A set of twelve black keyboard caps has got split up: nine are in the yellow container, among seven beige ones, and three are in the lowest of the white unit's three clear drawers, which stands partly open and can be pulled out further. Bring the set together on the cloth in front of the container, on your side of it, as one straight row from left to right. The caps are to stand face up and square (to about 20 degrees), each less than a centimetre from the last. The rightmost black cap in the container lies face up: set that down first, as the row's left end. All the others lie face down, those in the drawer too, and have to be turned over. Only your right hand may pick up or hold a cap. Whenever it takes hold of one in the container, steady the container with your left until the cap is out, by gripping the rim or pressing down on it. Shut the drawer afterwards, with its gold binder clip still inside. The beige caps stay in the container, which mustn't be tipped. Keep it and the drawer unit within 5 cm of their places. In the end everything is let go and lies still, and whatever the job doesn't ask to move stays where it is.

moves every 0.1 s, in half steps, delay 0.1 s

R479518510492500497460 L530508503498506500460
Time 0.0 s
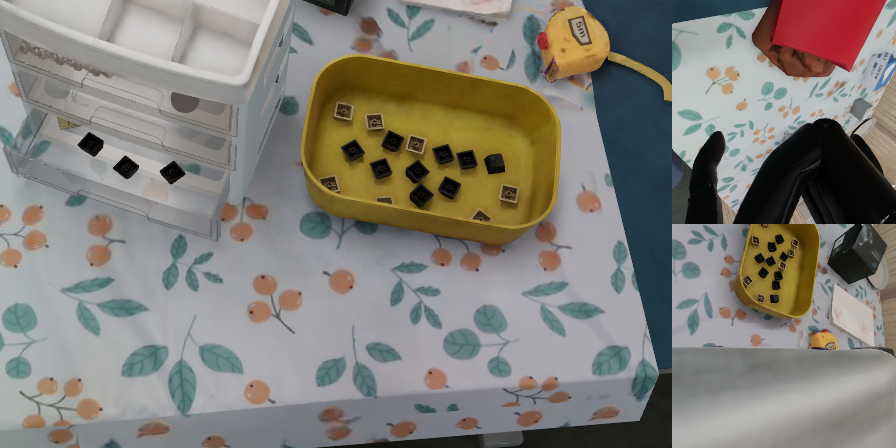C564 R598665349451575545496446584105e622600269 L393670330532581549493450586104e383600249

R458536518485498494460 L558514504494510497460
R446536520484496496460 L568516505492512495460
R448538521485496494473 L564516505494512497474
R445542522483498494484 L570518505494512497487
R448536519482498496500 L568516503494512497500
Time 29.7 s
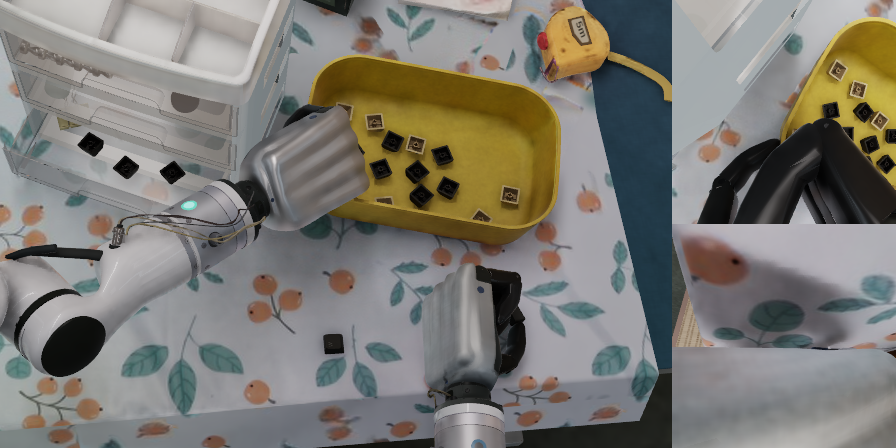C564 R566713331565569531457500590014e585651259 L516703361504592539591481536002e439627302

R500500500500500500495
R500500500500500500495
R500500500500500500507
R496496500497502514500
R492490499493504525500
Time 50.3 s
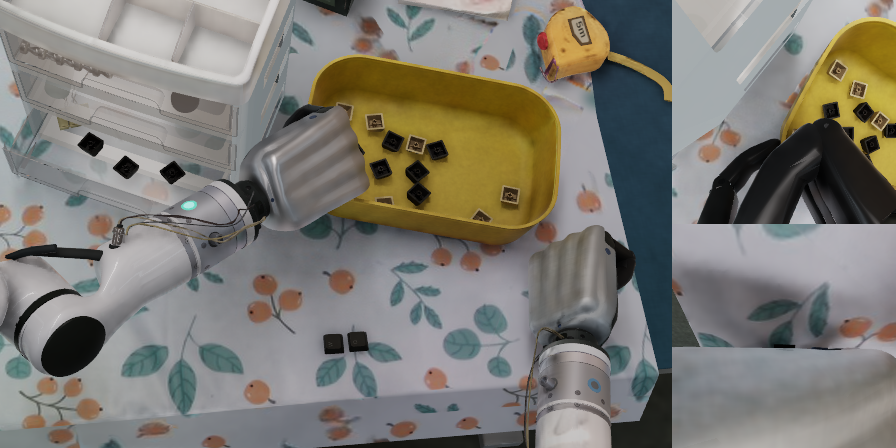C564 R587713335549587511478500598024e594637289 L516703361504592539591481536003e439627302

hold
hold
R500500500496500516500
R500502500493502529500
R504498500492502533500
R502498500492502533500
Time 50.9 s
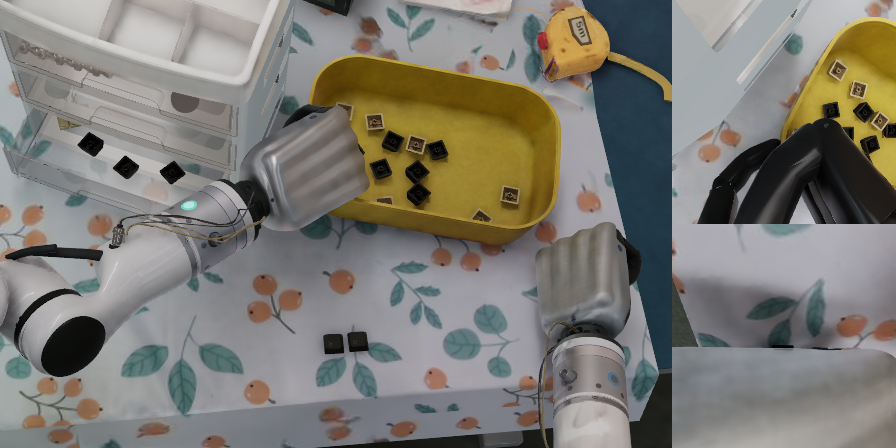C564 R587713335536593509479499598024e598632289 L516703361504592539591481536003e439627302

R504498500492500533500
R504500500492500533500
R506500499491500533500
R504500496491502533500
R506500499493502531500e532456485
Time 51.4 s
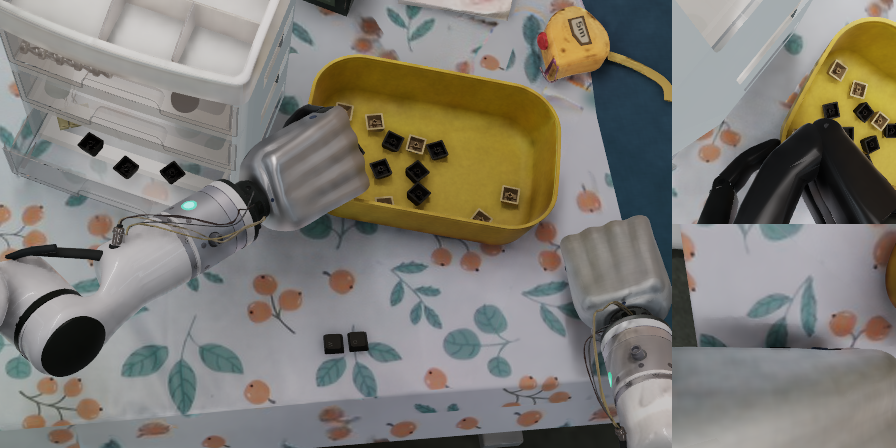C564 R586713336507600503480499598024e607621289 L516703361504592539591481536003e439627302

R504502496493500531500
R508500499493500531500
R510500501493500531500
R510502499491500531500
R512502497491502529500
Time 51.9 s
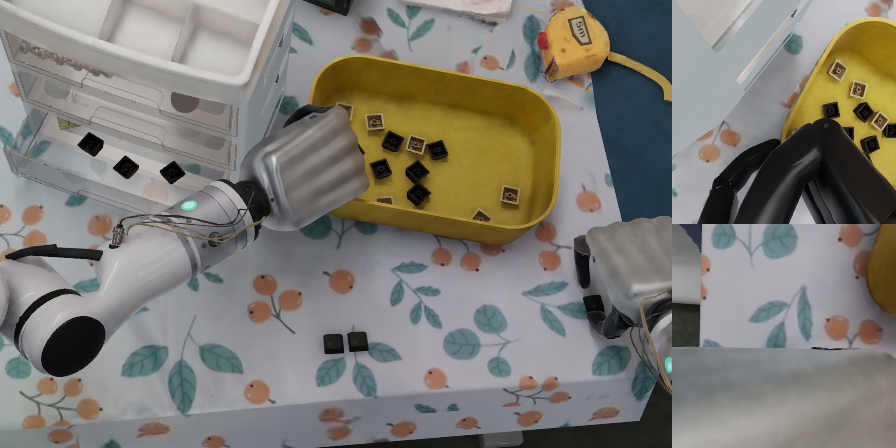C564 R585713335471596496482499598024e613612286 L516703361504592539591481536003e439627302

R512502499493502529500
R510504497493500531500
R512504497496498516500
R514506499
hold
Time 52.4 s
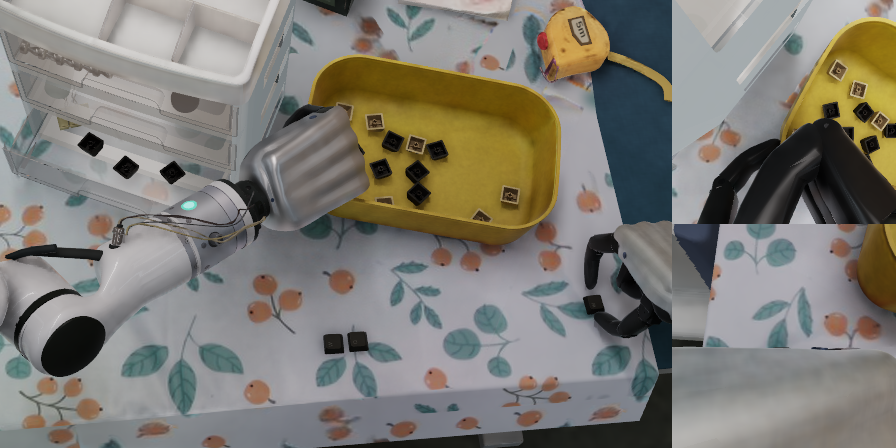C564 R587713335450586492483500598024e615609284 L516703361504592539591481536003e439627302

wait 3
R498502498
R496502496
R498504498498500500495
R498504498500502500495
R498502500500500500495
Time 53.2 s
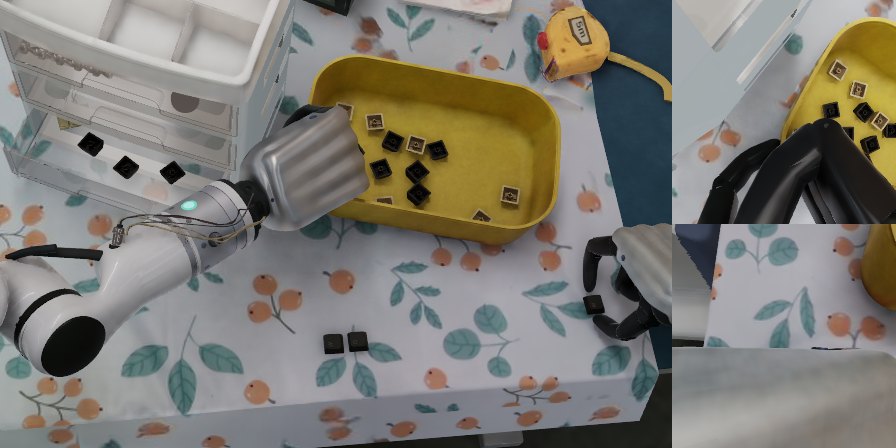C564 R587714335451587491483500598024e615610284 L516703361504592539591481536003e439627302

R498500500500500500495
R498500500500500500495
R500500500500500500495
R500500502500500500495
R500500502500500500495
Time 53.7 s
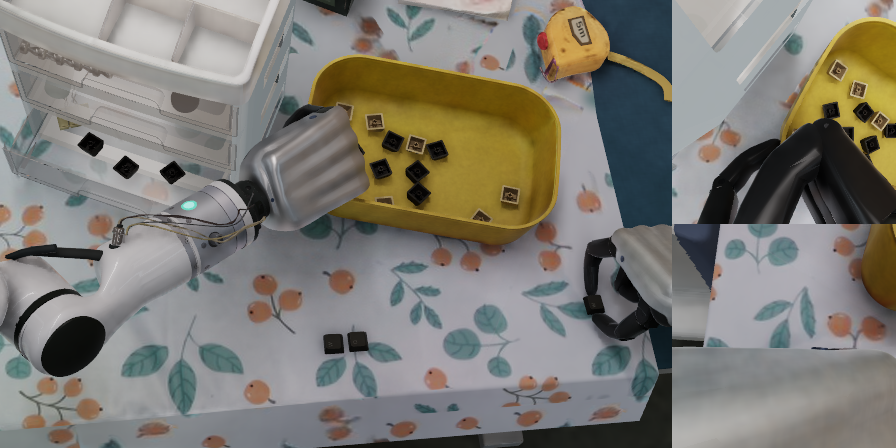C564 R587714335451586491483500599016e615610284 L516703361504592539591481536003e439627302

R500500500500500500495
R500500502500500500495
R500500502500500500495
R484492498500500500495
R470486495500502500507
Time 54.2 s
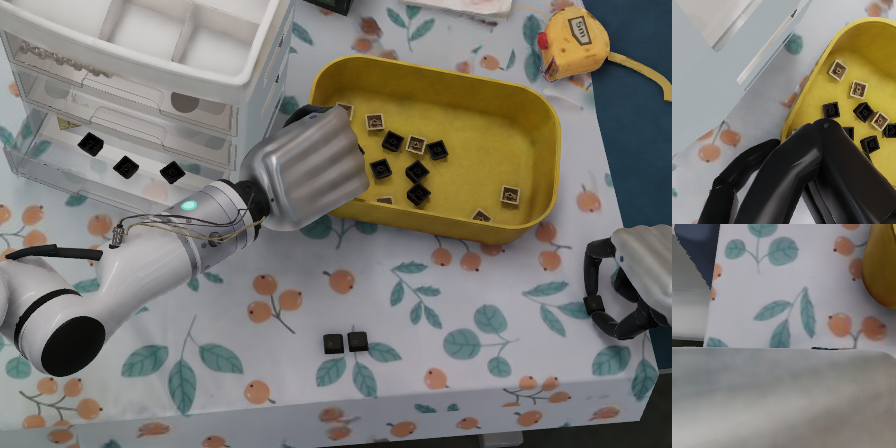C564 R586714335451587491483500599014e614610284 L516703361504592539591481536003e439627302

R445486490
R431490487
R421492484
R421494486
R421494486500502502500
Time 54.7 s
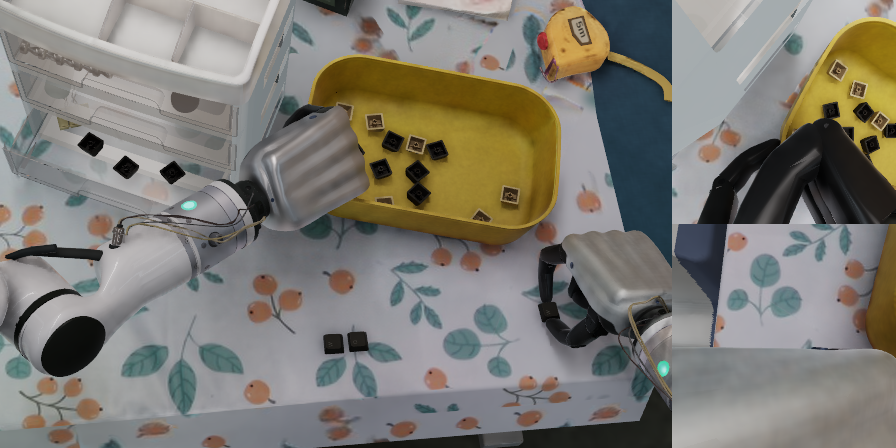C564 R573712332452587491483501599014e613612285 L516703361504592539591481536003e439627302

R419494486
R445496490
R449496491502502504500
R443498490
R421498484
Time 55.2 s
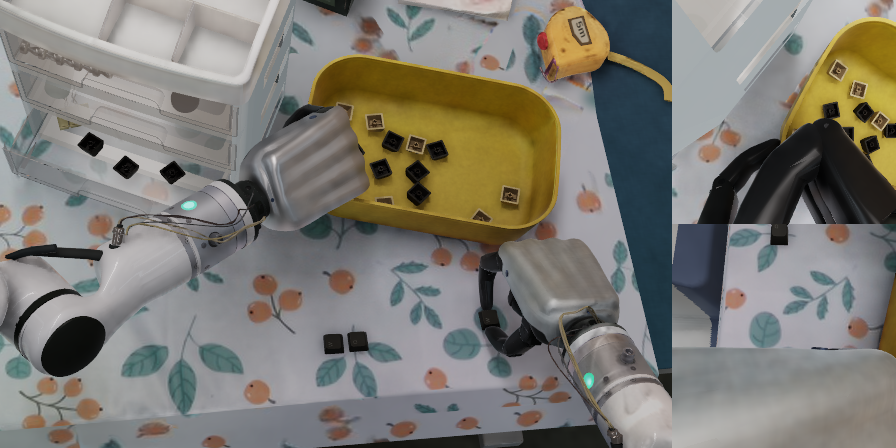C564 R558712329452587492484500599014e610619286 L516703361504592539591481536003e439627302

R449498491
R454498493500502504500
R456502493
R447500490
R461500492500502500500
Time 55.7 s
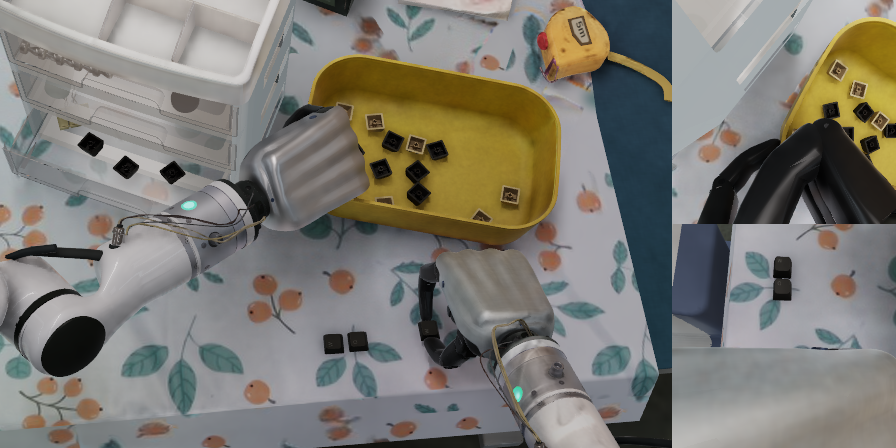C564 R545712326451587492485500599014e605627287 L516703361504592539591481536003e439627302

R470500495
R474500497
R480500498
R484502498
R486502499500502500500
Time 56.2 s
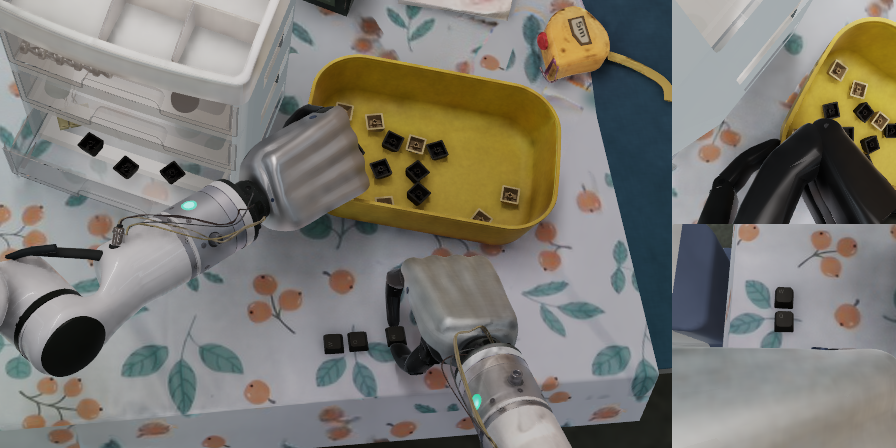C564 R537712324451587493486500599014e600633286 L516703361504592539591481536003e439627302

R488502499
R490504499
R494508499
R498506502502502500523
R500502502500502500523
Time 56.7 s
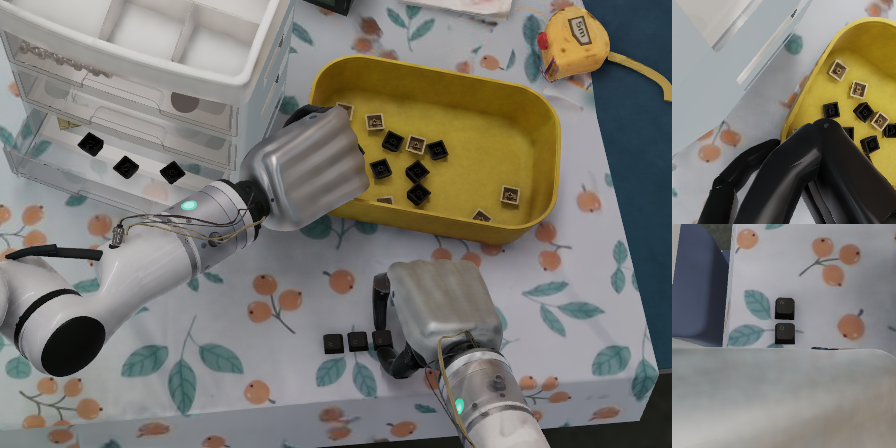C564 R535714324451587493487500599015e598635286 L516703361504592539591481536003e439627302

R502500500500502500512
R502500500500500500505
hold
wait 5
R500476500
R500450500
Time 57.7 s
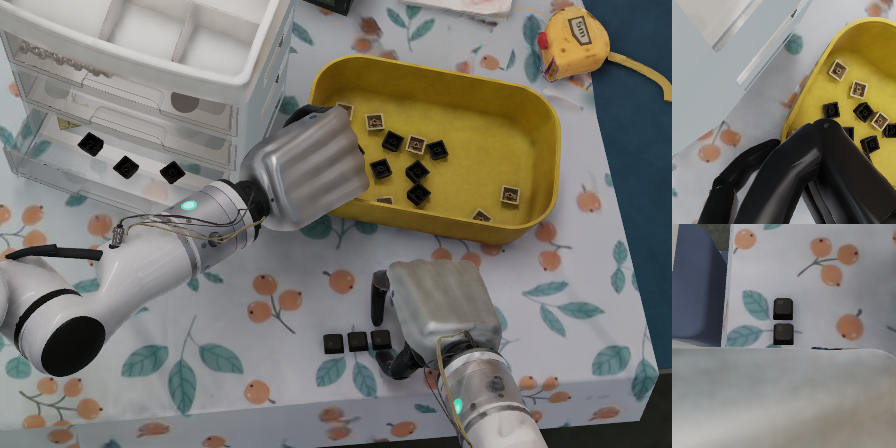C564 R535713324451587493487500599025e598635286 L516703361504592539591481536003e439627302

R503420510502502502508
R506404517502502502508
R518424536502498496506
R527450553503496492500
R532468558503496490500
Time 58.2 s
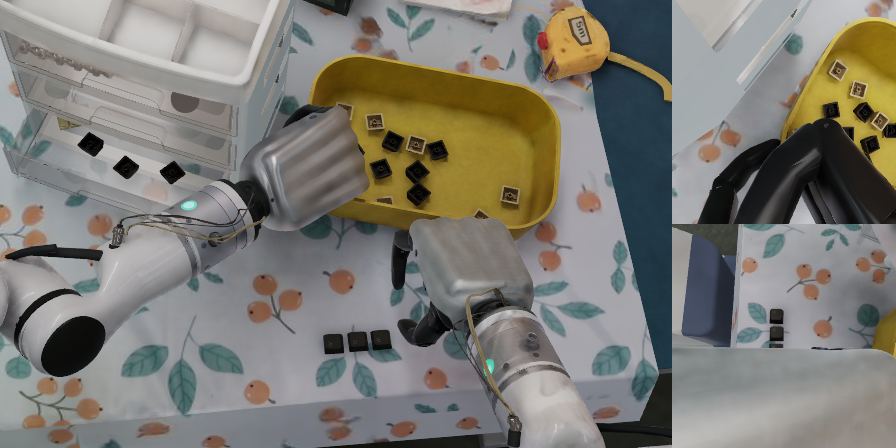C564 R537697327452587493487500599029e602627290 L516703361504592539591481536003e439627302

R532478560506494485500
R534488562508492479500
R534490562508492479500
R534496564508492479500
R531502568508492477500
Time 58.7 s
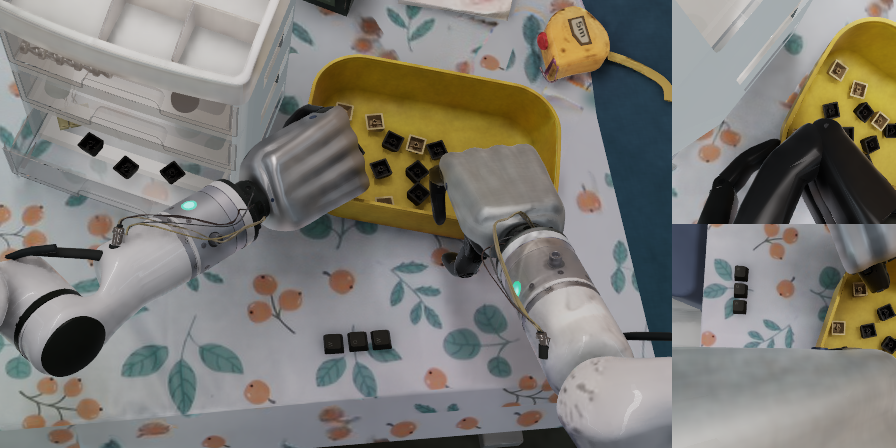C564 R547693342467594495481499598029e603613299 L516703361504592539591481536003e439627302

R529504565506492479500
R521512567506492479500
R515520568508492477500
R508522561506492481500
R504514535503494488500
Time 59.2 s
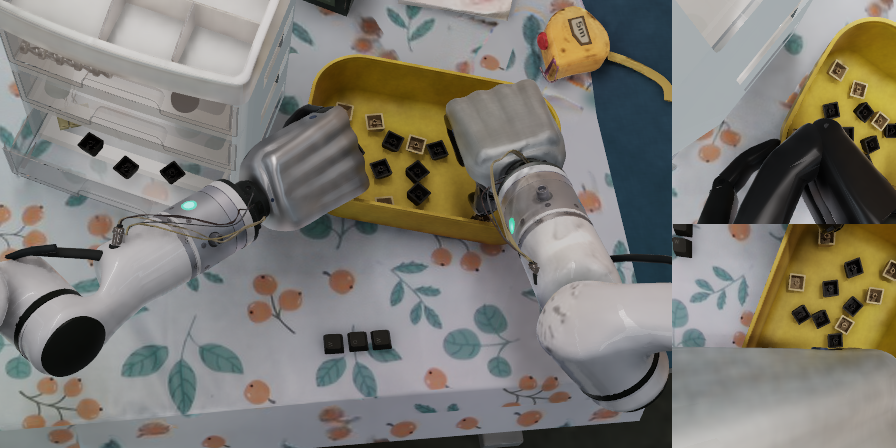C564 R553697359487599499474497597029e598609305 L516703361504592539591481536003e439627302

R497516526503496490500
R490524521503496488500
R486522521503496490500
R490518517503496492500
R494514515501498492500
